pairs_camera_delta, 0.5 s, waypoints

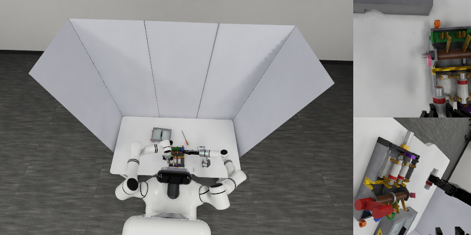R 68 287 1338, -90 1 43, -43 0 -90, 26. L -74 372 1398, -2 50 86, 100 4 0, 19. Camera 1504, 1 -50 -87

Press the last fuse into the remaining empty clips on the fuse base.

R: position x=+0 y=+0 z=+0 rotation rx=-0.4 ry=+0.1 rz=-0.3 grip=-1 | L: position x=+29 y=+7 z=+38 rotation rx=+0.0 ry=-0.7 rz=-1.3 grip=-12
